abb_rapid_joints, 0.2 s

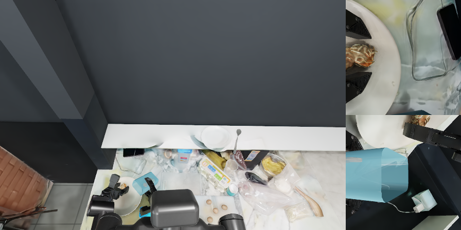R joints -5 -7 62 -78 49 16 -25, 375 173 77, 83 55 -12, 35 -35 87, 59. L joints 22 20 12 -120 -4 53 -34, 359 330 23, 55 -20 -81, -34 -94 0, 60. Camera -53 10 1303, 65 -2 -76, 0 -100 3
T_ROB_R: MoveAbsJ [-4.8,-6.5,62.5,-77.5,48.8,16.3,-24.7], vmax, fine, tool0;
T_ROB_R: g_MoveTo 58.9;
T_ROB_L: MoveAbsJ [22.3,20.0,11.9,-120.2,-4.2,52.9,-34.0], vmax, fine, tool0;
T_ROB_L: g_MoveTo 59.6;

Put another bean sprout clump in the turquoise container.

T_ROB_R: g_MoveTo 17.9;
T_ROB_L: MoveAbsJ [21.9,19.4,11.9,-119.4,-4.0,52.0,-33.6], vmax, fine, tool0;
T_ROB_L: g_MoveTo 18.4;
